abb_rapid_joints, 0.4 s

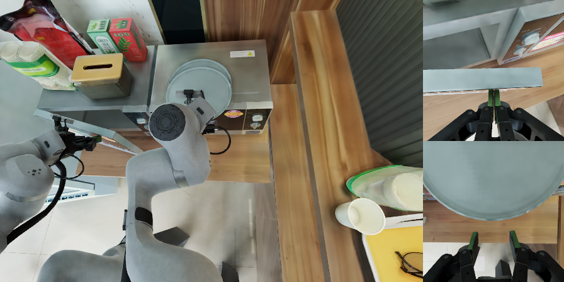R joints 32 10 9 -106 -6 136 13, 528 224 324, 28 19 -94, 55 -84 0, 50. L joints 24 -31 34 -158 -25 152 63, 303 561 271, 59 5 -81, 25 -96 13, 0. Camera 366 -9 956, 24 25 -94, 55 -83 -8
T_ROB_R: MoveAbsJ [32.0,10.5,9.3,-106.3,-5.7,136.2,13.1], vmax, fine, tool0;
T_ROB_R: g_MoveTo 49.9;
T_ROB_L: MoveAbsJ [23.7,-31.0,34.2,-157.7,-24.8,152.1,62.5], vmax, fine, tool0;
T_ROB_L: g_MoveTo 0.0;

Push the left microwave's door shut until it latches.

T_ROB_R: MoveAbsJ [32.0,10.5,9.3,-106.3,-5.7,136.3,13.1], vmax, fine, tool0;
T_ROB_R: g_MoveTo 50.1;
T_ROB_L: MoveAbsJ [9.6,-20.9,41.7,-148.5,-35.6,153.8,70.4], vmax, fine, tool0;
